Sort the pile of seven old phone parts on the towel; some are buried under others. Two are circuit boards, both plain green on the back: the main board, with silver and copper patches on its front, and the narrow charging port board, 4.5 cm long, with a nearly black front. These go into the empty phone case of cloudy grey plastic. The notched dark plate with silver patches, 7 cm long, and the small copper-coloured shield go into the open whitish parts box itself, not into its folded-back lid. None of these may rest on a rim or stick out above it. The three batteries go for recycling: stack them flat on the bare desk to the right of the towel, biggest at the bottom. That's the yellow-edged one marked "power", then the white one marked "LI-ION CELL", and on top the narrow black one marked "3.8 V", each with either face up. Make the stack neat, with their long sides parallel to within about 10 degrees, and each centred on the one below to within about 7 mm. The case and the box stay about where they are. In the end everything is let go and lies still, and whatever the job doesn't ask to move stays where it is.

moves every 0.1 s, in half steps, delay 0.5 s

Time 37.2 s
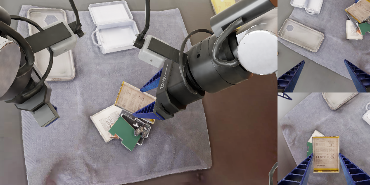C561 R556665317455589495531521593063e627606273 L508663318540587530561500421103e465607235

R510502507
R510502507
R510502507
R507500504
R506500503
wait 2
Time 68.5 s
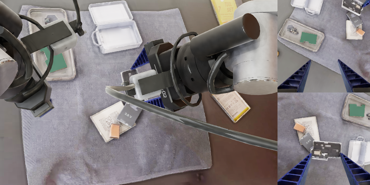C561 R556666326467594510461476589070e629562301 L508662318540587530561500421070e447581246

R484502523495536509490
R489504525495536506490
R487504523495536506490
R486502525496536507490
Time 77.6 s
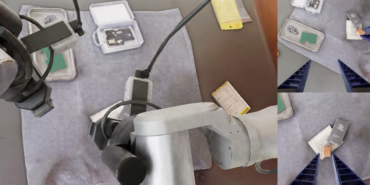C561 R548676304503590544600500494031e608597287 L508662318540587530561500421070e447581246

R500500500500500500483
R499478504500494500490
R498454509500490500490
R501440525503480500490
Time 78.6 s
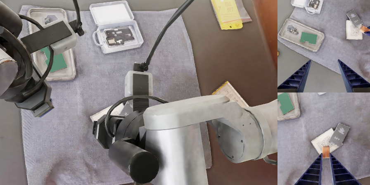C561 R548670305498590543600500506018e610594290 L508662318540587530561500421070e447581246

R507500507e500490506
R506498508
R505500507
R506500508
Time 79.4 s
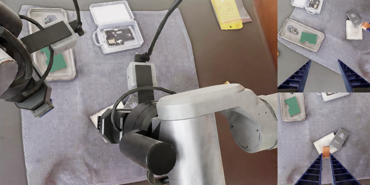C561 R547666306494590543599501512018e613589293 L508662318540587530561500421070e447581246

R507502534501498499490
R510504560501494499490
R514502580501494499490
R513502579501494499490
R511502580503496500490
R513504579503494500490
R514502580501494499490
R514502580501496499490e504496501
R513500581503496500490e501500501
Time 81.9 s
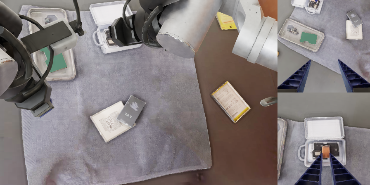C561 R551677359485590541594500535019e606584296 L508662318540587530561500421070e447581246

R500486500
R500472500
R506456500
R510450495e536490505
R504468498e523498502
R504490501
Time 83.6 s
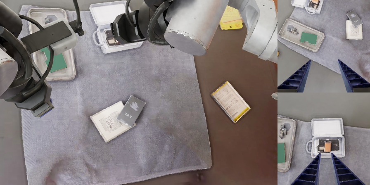C561 R550669356485590541593500536027e611582297 L508662318540587530561500421070e447581246

hold
R507502477499486501512
R512504451499470501512
R512508436497462503521
R506506430497460506515
R511506431496462504521
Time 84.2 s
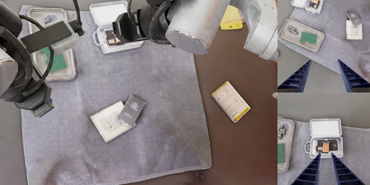C561 R551669357485590541594500535027e612582297 L508662318540587530561500421070e447581246

R511508431497462503515
R511506434497462503522
R512506430496462504515
R505502462497478503507e526506486
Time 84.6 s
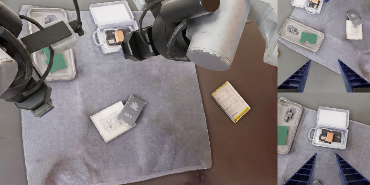C561 R553670347475590536584502554049e622581296 L508662318540587530561500421070e447581246

R507504466499482501500e521508486
R502502459499476504500
R506506457497476503500
R504504477499488501500
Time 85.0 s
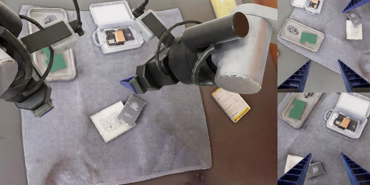C561 R555671332463590524563506578079e634580294 L508662318540587530561500421070e447581246

R503502481500490500500
R505500480500488500500
R505502480499488501500
R502502483499490501500
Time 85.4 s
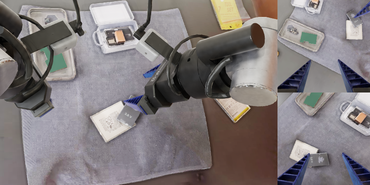C561 R557672325459589517552507585080e638580292 L508662318540587530561500421070e447581246

R503502484500492500500
R502500486500492500500
R504502487499492501500
R502502489499492501500
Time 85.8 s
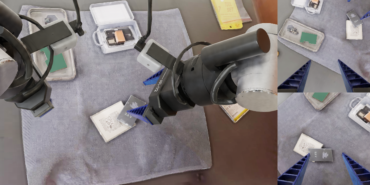C561 R557672321457589513544508589080e640580291 L508662318540587530561500421070e447581246

R502502491
R501500496
hold
hold
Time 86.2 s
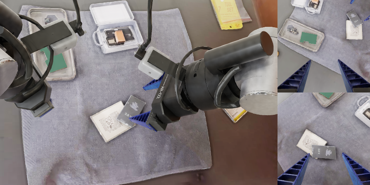C561 R558672318456589510539509592080e641579291 L508662318540587530561500421070e447581246

hold
hold
R501524499
R500546497
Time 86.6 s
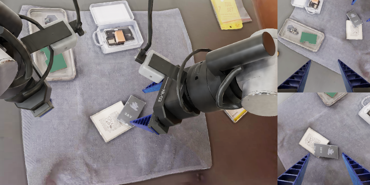C561 R558672317455589509536509593080e642579290 L508662318540587530561500421070e447581246

R497542492
R493522493
R491508498501498501460
R491504495500498503460
R491502492499498501460
R493502493499498501460
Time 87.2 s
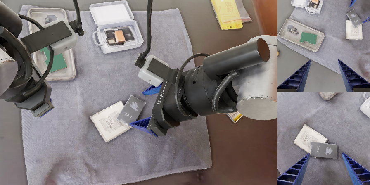C561 R560678317456589509537509593080e642581290 L508662318540587530561500421070e447581246

R494502495500500500460
R491480492499504499490
R488456489500508497490
R478438494504520496490
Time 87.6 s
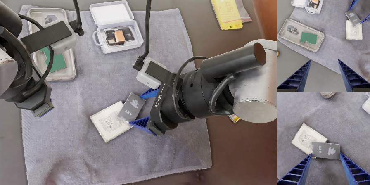C561 R559679317455589510536508593069e641582289 L508662318540587530561500421070e447581246

R474436490503528494490
R475460489501514499490
R480484493
R491498495
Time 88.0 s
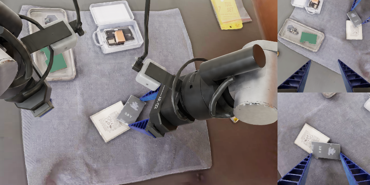C561 R559677316456589510539509592069e641582289 L508662318540587530561500421070e447581246

R491498495
R491498495
R491498498
R491500498
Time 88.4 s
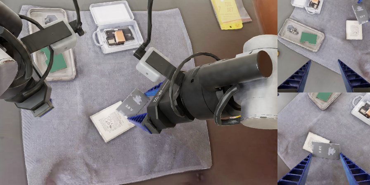C561 R556668315461590518552506585069e641580290 L508662318540587530561500421070e447581246

R493500496
R493500496
R491500498
R491500498
R493498496
R491498495
R491500495
R493500496
R493500496
R480506487500514497490
R466512475501528493490
R454514461500530492490
R461518465500532492490
R469534475500520494490
R479548481500510497490
R491532489
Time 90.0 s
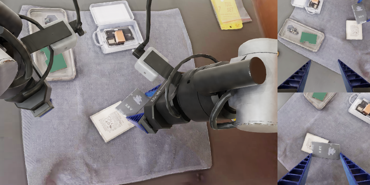C561 R555669315465591522560503580068e638582290 L508662318540587530561500421070e447581246

R492518490
R490516496
R490512493499498501514
R490504493499498501512
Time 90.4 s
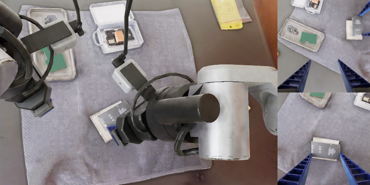C561 R549674310475592528574500567068e628591289 L508662318540587530561500421070e447581246

R491502495499498501510
R493502493
R494500495
R494500495
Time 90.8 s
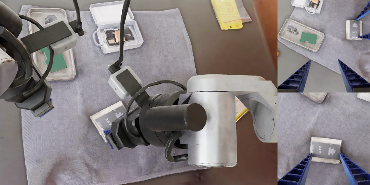C561 R549678309476593529575499566070e626593288 L508662318540587530561500421070e447581246

R493484496
R493468496
R503454506e510490504
R513450512e519488503
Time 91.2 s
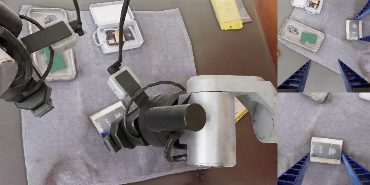C561 R549679309475593528575500566079e626593288 L508662318540587530561500421070e447581246

R509470505
R499490501
hold
hold
hold
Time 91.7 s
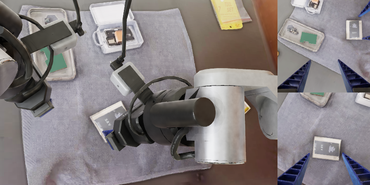C561 R549672309475593528574500567079e627592289 L508662318540587530561500421070e447581246

R496520502501512499512
R490542505501522499512
R487550491497516500506
R491542495497510500500
R491528495
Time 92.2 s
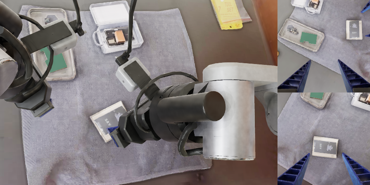C561 R550670309475593528574500567079e628592288 L508662318540587530561500421070e447581246

R493518493
R493510493499500501460
R493504493499500501460
R497502494500500500460
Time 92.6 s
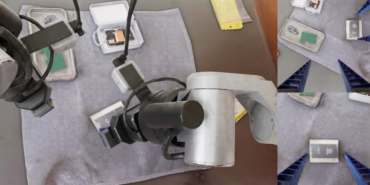C561 R549677310479593531582499558091e625595286 L508662318540587530561500421070e447581246

R497502494500500500460
R495502493499498501460
R500480494499504501490
R504456496499510499490
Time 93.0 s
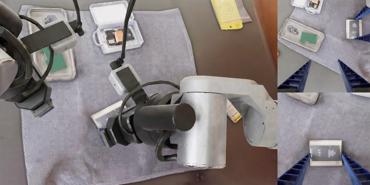C561 R549680310479593531583500556077e624597285 L508662318540587530561500421070e447581246

R513440506500522500490
R518436510501530501490e507500498
R510462507501518501490e503506494
R499490499
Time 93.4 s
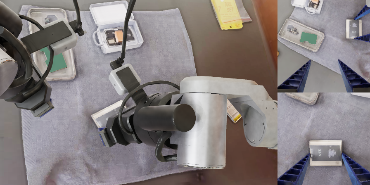C561 R549679310479593531583500556077e624597286 L508662318540587530561500421070e447581246

R496500496
R494498497
R496498499
R496498499
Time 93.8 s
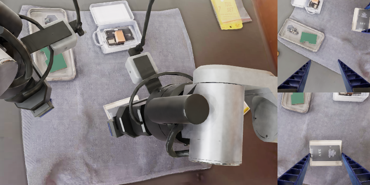C561 R552669311485593534591499542077e625596286 L508662318540587530561500421070e447581246

R494498497
R494500497
R496500499
R494498497
R494498497
R494500497
R494500497
R520500505499512501490
R543500512499526501490
R562500518501532499490
R562500518500532500490
R563502517500532500490
R565502518500532500490
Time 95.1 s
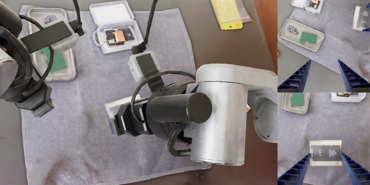C561 R553668311485593534592500540077e626596285 L508662318540587530561500421070e447581246

R562500518500532500490
R563500519500532500490
R563502517500532500490
R563502517500532500490
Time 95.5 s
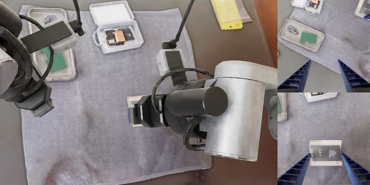C561 R565668314493593537598500518077e632596283 L508662318540587530561500421070e447581246

R563500517500532500490
R565500518500534500490
R566502519500534500490
R566502519501532499490
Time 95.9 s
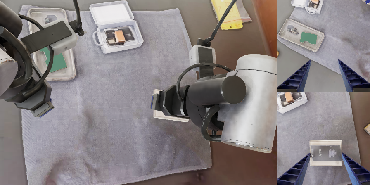C561 R578669318502593537600500494077e638596280 L508662318540587530561500421070e447581246

R567502518501534499490
R566502516499534499490
R567502518499532499490
R563502519500532500490
